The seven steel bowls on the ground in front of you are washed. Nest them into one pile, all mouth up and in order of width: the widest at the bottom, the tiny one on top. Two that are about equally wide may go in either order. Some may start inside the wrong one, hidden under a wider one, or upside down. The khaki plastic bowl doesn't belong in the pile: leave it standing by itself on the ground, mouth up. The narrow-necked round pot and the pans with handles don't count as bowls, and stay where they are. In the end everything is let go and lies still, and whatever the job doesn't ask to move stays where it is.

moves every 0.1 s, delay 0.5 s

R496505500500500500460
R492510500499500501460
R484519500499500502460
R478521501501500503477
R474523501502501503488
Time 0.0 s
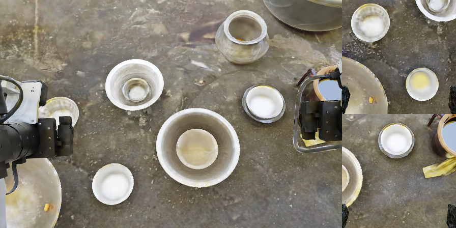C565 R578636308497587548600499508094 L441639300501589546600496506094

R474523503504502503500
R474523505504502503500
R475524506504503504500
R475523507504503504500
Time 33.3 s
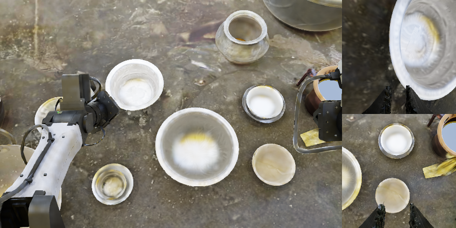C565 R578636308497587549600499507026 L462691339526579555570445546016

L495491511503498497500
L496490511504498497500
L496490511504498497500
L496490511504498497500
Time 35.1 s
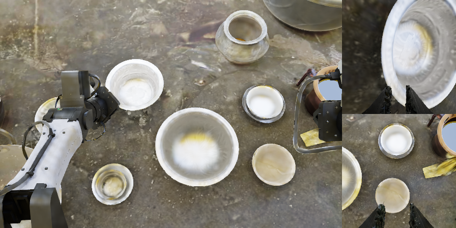C565 R578636308497587549600499507026 L461690342527577557566442547016

L502496503502501498500
L502496503502501498500
L503496503502501498500
L502496503502500498500
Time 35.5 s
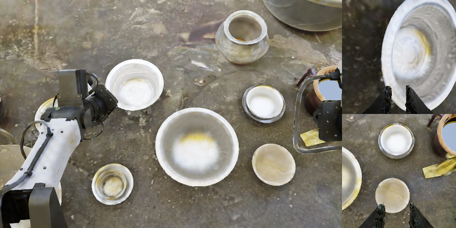C565 R578636308497587549600499507026 L460689343527577558566441547016

L502496503502500498500
L502496503502501498500
L502496503502501498500
L503496503502501498500
L502495503502501498500
L502496503502501498500
L501502507500500498532
L499509511499500497532
L499516514498500497515
L498517514497500497500
L499512514498500497500
L500504512
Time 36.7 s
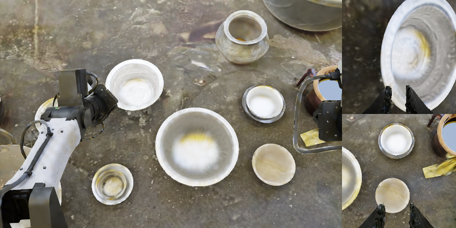C565 R578636308497587549600499507026 L460689344527577558566441547024

L501503509
L501503507500501498500
L501504509
L501504509
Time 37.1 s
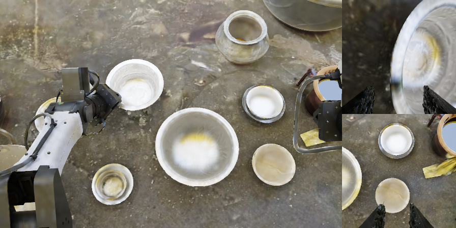C565 R578636308497587549600499507026 L460696347527579554565443550047

L501504507500500497500
L501504507
L501503508500500498500
L501501507
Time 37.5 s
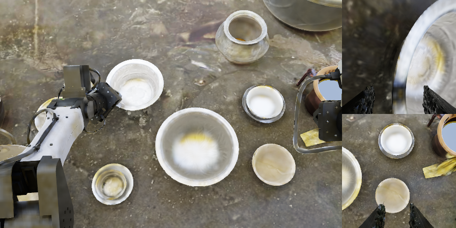C565 R578636308497587549600499507026 L459698349527580553565444551047

L501499505
L501498503
L501498502
L501498502
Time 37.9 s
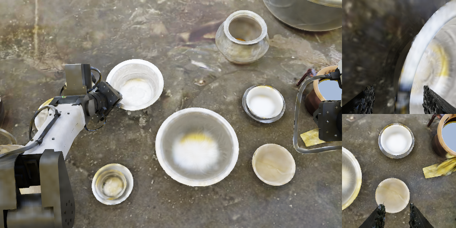C565 R578636308497587549600499507026 L459701350527581552565445552047

L501498502
L501498502
L501498502
L501499502
L501499501
L501500501
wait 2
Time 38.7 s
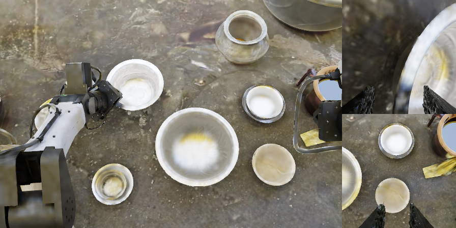C565 R578636308497587549600499507026 L459701351527581552565445552047

L501500501500501499460
L501500501500501499460
L501500500500500499474
L500502498500500499489
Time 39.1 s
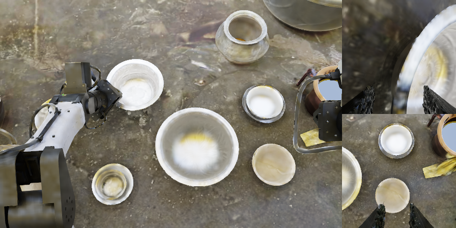C565 R578636308497587549600499507026 L459701351528581552564444552047

L500503498500500500490
L500503498500500500490
L500497498
L500491498
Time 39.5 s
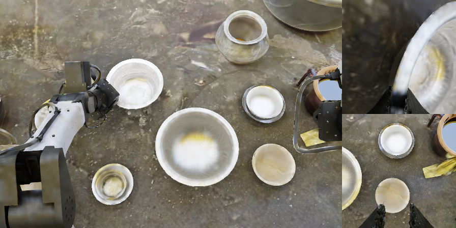C565 R578636308497587549600499507026 L459700352528580553564443551011

L502477497500501500490
L503464495
L508453491501503500490
L513446486503504500490
L519442479504506500490
L524441475505507501490
L532445472506509501490
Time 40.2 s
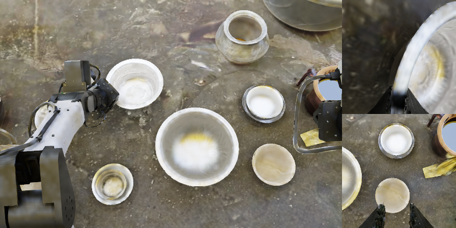C565 R578636308497587549600499507026 L459699352529580552564444552010

L535451469505510501490
L535458466505510501490
L533465463504510501490
L533472459503510502490
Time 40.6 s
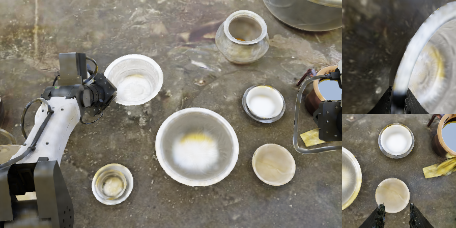C565 R578636308497587549600499507026 L460689350529581552565444552010

L534476458503510502490
L534480457503509502490
L532482458503509503490
L531487458504508503490
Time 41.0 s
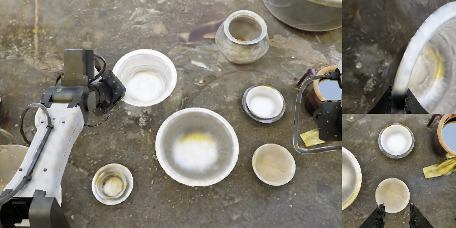C565 R578636308497587549600499507026 L470676344533578554569441543010

L529491459504507503490
L528498460504505503490
L527500464505505502490
L524502471507503502490
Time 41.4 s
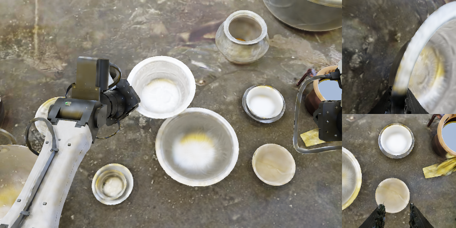C565 R578636308497587549600499507026 L481670334538576552573440534010

L521501479509502501490
L514495491510500500490
L512493496511500498490
L511491498512500498490
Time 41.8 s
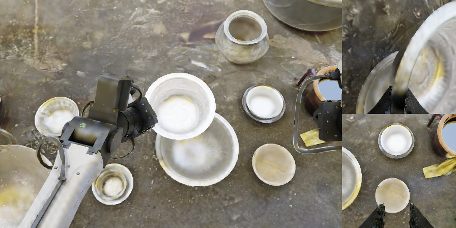C565 R578636308497587549600499507026 L491670321542577548577442526010

L510491497511500498490
L510490497511500498490
L509489498510500498490
L507489499510499498490
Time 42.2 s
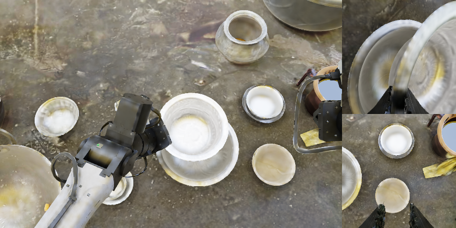C565 R578636308497587549600499507026 L498674313543578545579443522010

L505490498508499498490
L502491497507499499490
L501492495506499500490
L501493495506500500490
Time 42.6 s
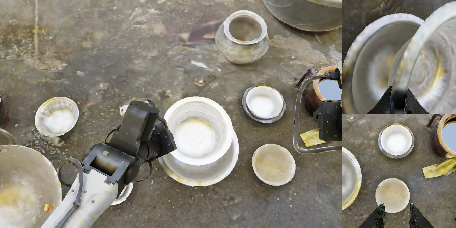C565 R578636308497587549600499507026 L501677311544577547579442520010

L501492496506500500490
L500491497506499499490
L500489498507499499490
L500489498507499499490
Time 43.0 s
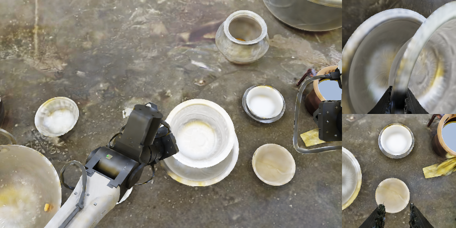C565 R578636308497587549600499507026 L502678310544576547579442519010

L501489499507500499490
L501488499507500499490
L501488499507500499490
L501488499507500499490
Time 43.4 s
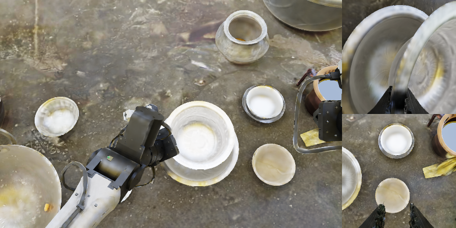C565 R578636308497587549600499507026 L502679310544577546580443520010

L501488499507500499490
L501488499507500499490
L501489500506500499490
L501493502504499500490
L500498502
hold
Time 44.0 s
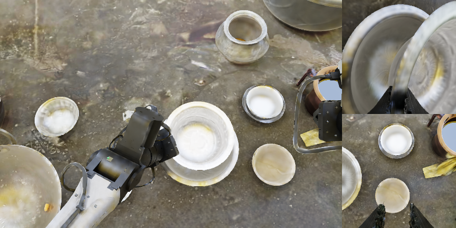C565 R578636308497587549600499507026 L502679309544577547580443520010

hold
hold
L500511502498500501490
L500522502494500503490
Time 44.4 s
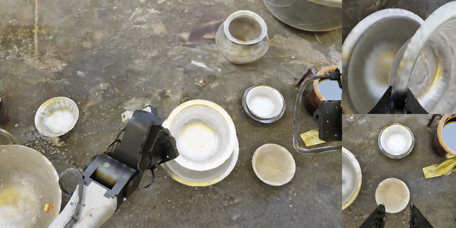C565 R578636308497587549600499507026 L502676309545574550579441517010

L500533501491500504490
L500539501489500506490
L499537500489500505490
L499531499491500504490
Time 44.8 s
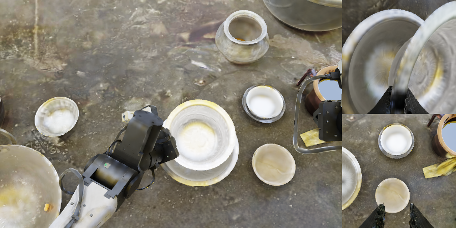C565 R578636308497587549600499507026 L502676309544574551579442517010

L499526499492500504490
L499524499493500503490
L499523499493500503490
L499521499494500503490
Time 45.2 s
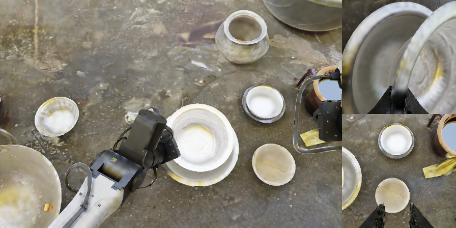C565 R578636308497587549600499507026 L502683309541579546581445520010

L499518499494500503490
L498518498494500503490
L498518498494500503490
L498518498494500503490
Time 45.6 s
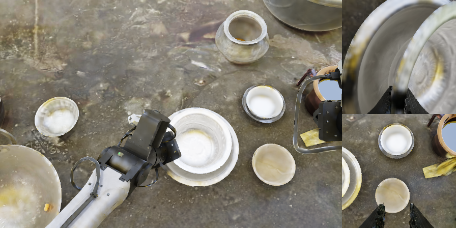C565 R578636308497587549600499507026 L503688309539582541583449523010

L499515499495500502490
L499513499496500502490
L499510499496500502490
L498510499496500502490
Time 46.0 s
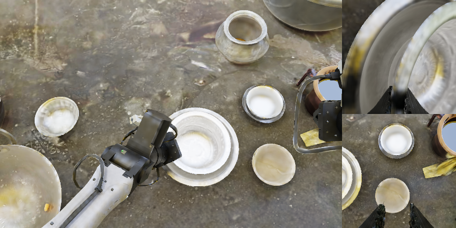C565 R578636308497587549600499507026 L503691309538584539584451525010

L498510498496500502490
L498510498496500502490
L498510498496500502490
L498510498496500502490
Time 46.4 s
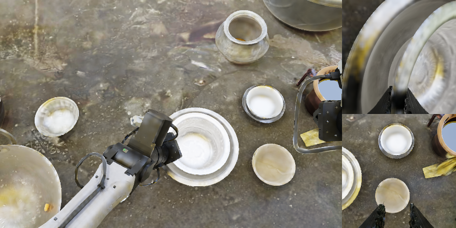C565 R578636308497587549600499507026 L503693309537585538584452525010

L498510498496500502490
L498509499497500502490
L499505499
L499502499
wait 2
L499501500499500500514
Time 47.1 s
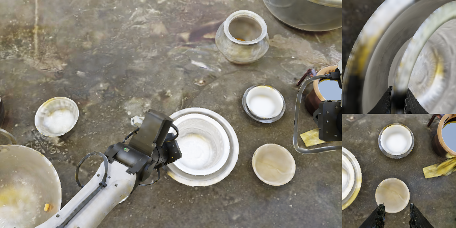C565 R578636308497587549600499507026 L502694309537586536584453526010

L499501499499500500512
L499501499499500500509
hold
hold
hold
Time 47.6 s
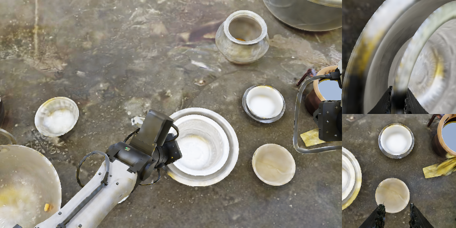C565 R578636308497587549600499507026 L502695309536586536584453526011

L497496498501499499500
L495491496502499499500
L491480491506498497500
L487470487510498495500
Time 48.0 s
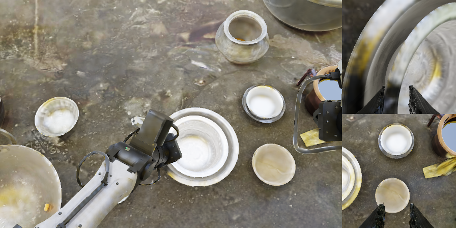C565 R578636308497587549600499507026 L502695309536586536584453526022

L477466488511499499500
L470469494510501503500
L462485500504503513500
L456499501499506521500
L455503503496508525500
L454505505495509527500
L452509504494509529500
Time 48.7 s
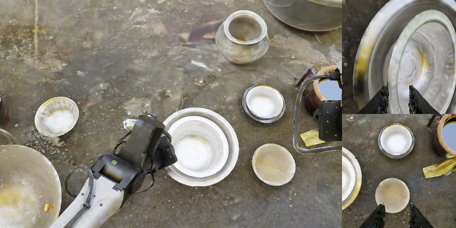C565 R578636308497587549600499507026 L499686307540580545582447522022

L451510502493509530500
L451508502493510530500
L450507503493510529500
L449507504494509529500
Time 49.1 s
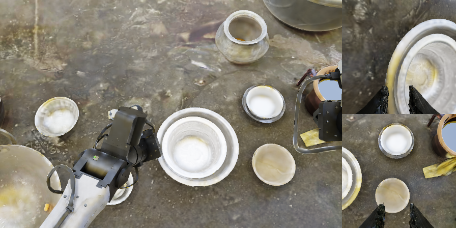C565 R578636308497587549600499507026 L488681311530582548589458518022

L449507504494509529500
L449507504494509528500
L449506506494508527500
L449506507494508526500
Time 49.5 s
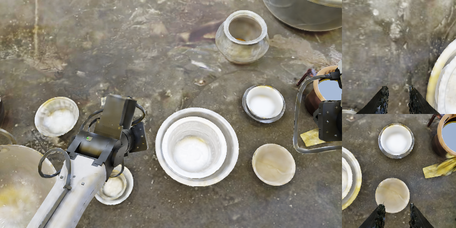C565 R578636308497587549600499507026 L476683316512589545597481512022

L451506509495508526500
L453505512496508524500
L454504515498508522500
L456502518500506520500
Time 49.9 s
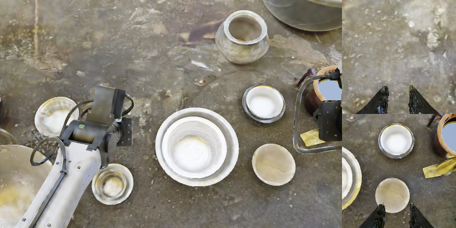C565 R578636308497587549600499507026 L463685320493590543600505505022

L460501518502505519500
L471500513501504515500
L474501510501503513500
L476503507500502511500
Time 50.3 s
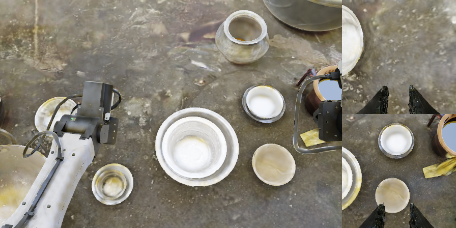C565 R578636308497587549600499507026 L450688323477589540597526498022

L476505505500501510500
L479507502499500509500
L482508500498500508500
L483508500498500508500
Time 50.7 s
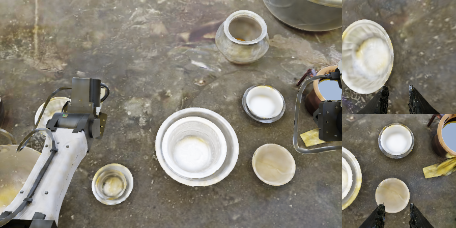C565 R578636308497587549600499507026 L440687328466583544592540495022

L486508498497500506500
L490511495496500504500
L493513492494501502500
L495515490493501501500
